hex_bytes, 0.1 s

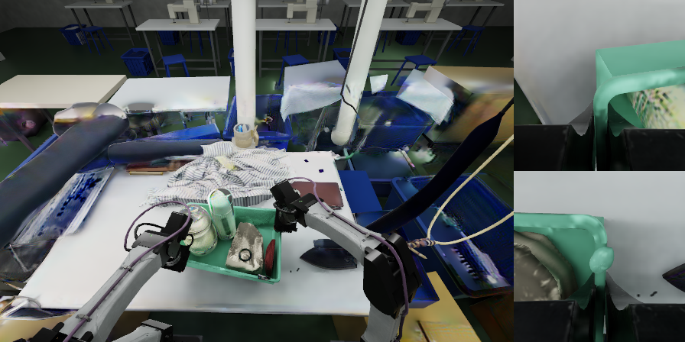R 74 742 428, -16 89 43, 97 21 -8, 6. L -254 745 307, -28 92 27, 21 -22 95, 5. Camera 858, -1 71 70, 100 1 0

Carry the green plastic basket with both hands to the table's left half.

7C572782A8107F5800FFF8FB7F081F80381E800FFF
